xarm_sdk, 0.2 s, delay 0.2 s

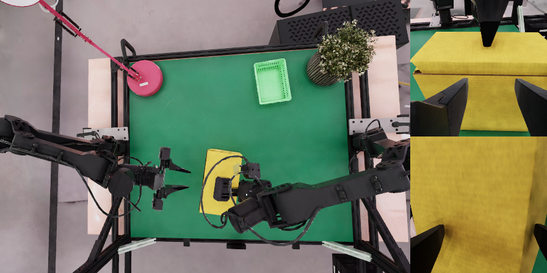R -121 11 177, 9 54 -83, -14 -82 -55, 79. L -99 142 208, -15 -92 -38, -99 16 0, 40. Camera 0 1 854, 4 12 -99, -2 -99 -12
right.set_servo_cartesian([-120.7, 11.0, 177.3, -146.6, 0.0, -9.7])
right.set_gripper_position(850)
left.set_servo_cartesian([-99.2, 142.0, 208.5, 179.5, -68.0, -98.7])
left.set_gripper_position(433)

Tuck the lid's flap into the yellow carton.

right.set_servo_cartesian([-120.5, 11.3, 173.6, -149.8, 0.0, -9.7])
left.set_servo_cartesian([-98.7, 142.7, 207.8, 179.8, -67.8, -98.9])
left.set_gripper_position(430)
